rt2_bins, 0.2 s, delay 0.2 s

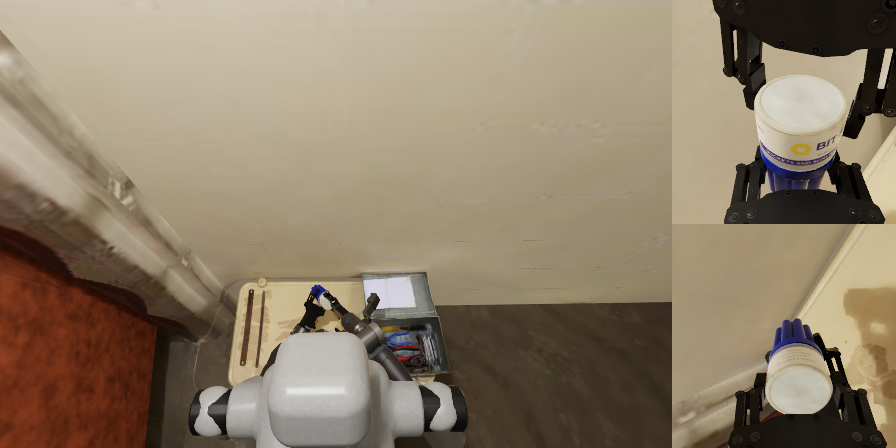R 361 1 208, 62 48 -62, -51 -34 -79, 61. L 398 33 169, 88 -47 11, -25 -63 -74, 54. Camera -15 -25 1447, 50 0 -87, -1 -100 -1

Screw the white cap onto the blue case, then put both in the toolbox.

0 128 127 127 145 142 112 183 128 128 128 128 128 128 211
